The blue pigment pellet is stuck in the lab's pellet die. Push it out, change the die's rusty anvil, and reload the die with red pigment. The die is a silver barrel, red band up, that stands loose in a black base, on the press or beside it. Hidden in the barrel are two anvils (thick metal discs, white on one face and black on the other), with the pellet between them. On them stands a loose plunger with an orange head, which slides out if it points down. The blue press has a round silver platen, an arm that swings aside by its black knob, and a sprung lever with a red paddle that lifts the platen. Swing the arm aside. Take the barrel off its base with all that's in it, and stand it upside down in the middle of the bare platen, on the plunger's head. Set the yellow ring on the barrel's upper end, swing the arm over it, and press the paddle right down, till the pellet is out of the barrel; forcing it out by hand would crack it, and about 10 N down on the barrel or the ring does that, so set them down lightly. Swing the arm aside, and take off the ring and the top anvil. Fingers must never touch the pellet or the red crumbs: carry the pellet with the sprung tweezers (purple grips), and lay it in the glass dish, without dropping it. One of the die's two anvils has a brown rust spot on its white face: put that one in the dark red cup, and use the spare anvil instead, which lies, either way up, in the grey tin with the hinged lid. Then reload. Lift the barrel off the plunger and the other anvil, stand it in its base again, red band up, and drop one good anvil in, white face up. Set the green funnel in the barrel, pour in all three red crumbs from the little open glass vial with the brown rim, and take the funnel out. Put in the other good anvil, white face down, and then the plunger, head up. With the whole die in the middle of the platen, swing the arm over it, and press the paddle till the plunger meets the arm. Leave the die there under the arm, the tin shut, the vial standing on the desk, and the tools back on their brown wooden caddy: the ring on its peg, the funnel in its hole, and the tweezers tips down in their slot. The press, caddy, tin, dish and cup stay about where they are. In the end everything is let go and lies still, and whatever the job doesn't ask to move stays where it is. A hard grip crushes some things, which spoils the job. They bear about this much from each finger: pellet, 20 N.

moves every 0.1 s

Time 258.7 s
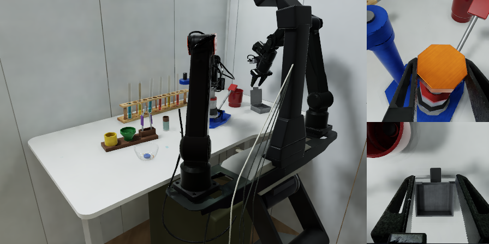C523 R594597603482591537590500544040 L532582549517534593598499482042

L499510500
L498507500
L498505500
L499503500
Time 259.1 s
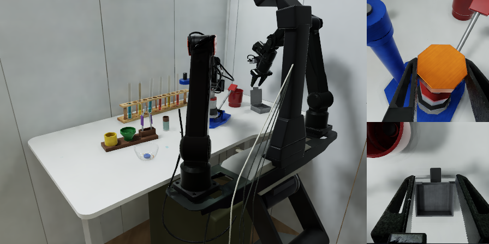C523 R594597603482591537590500544040 L532583548517535592598499483042

L499503500
L499503500
L499503500
L499503500
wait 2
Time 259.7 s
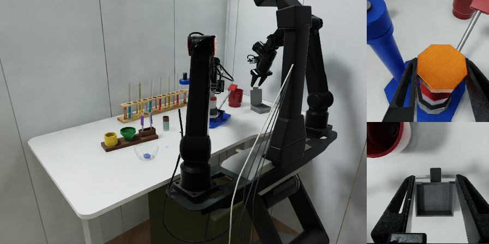C523 R594597603482591537590500544040 L532584549517535592598499483042

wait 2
R500506502
R499513503
R500517500
R502517497
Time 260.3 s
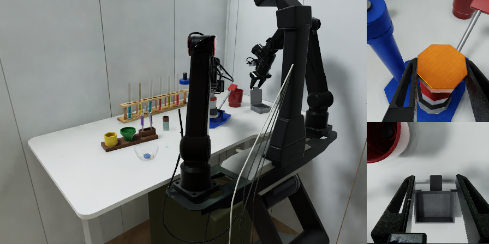C523 R593601604482591537590500544040 L532584549517535592598499483042

R506508488501500500500
R510500481502500501500
R512498474502500501500
R512499473503500502500
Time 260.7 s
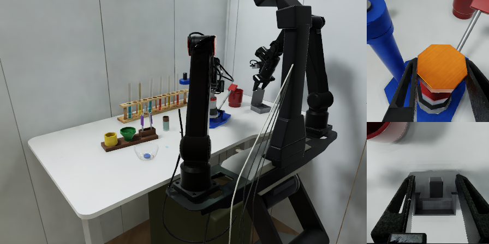C523 R596602598481590540590500544040 L531584548517535592598499483042

R513506473503500502500
R513510473502500501500
R512516475502500501500
R510519478
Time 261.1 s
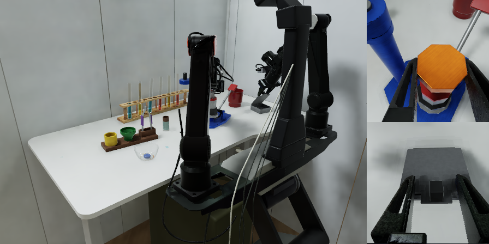C523 R600607589479587544590500544040 L531584548517535592598499483042

R507514484
R506513487500499500500
R504514491502499501500
R505513490
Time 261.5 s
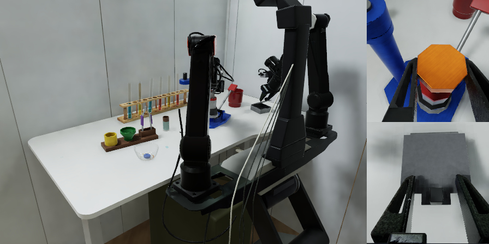C523 R602611585478586546590500544040 L531584548517535592598499483042

R504513491
R502510495501500500500
R502509496
R502509496
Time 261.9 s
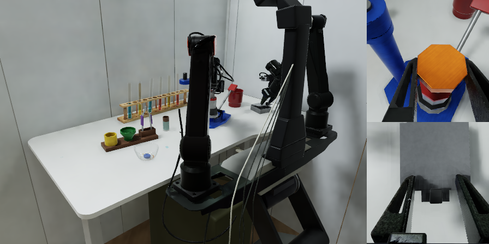C523 R603615584478585547590499544040 L531584548517535592598499483042

R501508497
R502509497500500500500
R502506497
R501506497
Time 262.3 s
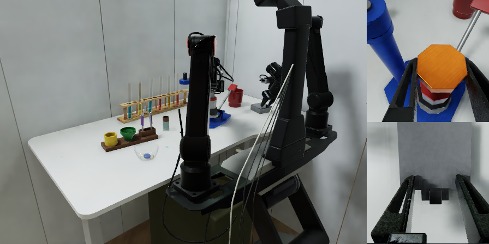C523 R603617583477585548590499544040 L531584548517535592598499483042

R500506498
R501506498
R501504497
R502503496
